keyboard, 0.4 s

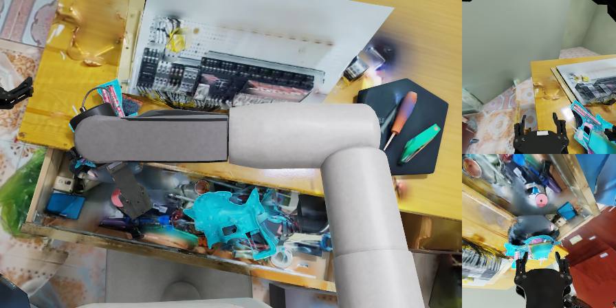R -172 783 202, -26 94 22, -84 -11 -52, 69. L -326 726 306, 21 57 79, 96 1 -27, 70. Camera 966, 12 97 23, 99 -12 0

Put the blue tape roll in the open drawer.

R> a1 r13 s4
